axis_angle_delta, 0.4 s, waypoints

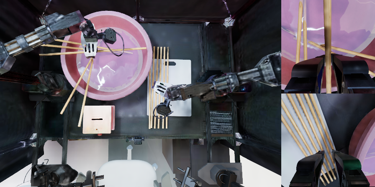R -34 -109 142, 16 30 -94, 34 88 34, 14. L 148 223 198, -10 11 -99, -99 -12 9, 5. Camera -123 -1 862, 9 -2 -100, 0 -100 2

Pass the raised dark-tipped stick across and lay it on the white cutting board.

right position: -0.7 8.3 13.9; rotation: 0.73 -0.35 -0.58 30.1; gripper: 1.4
left position: -0.2 -15.4 2.6; rotation: -0.98 0.20 0.01 22.4; gripper: 0.0
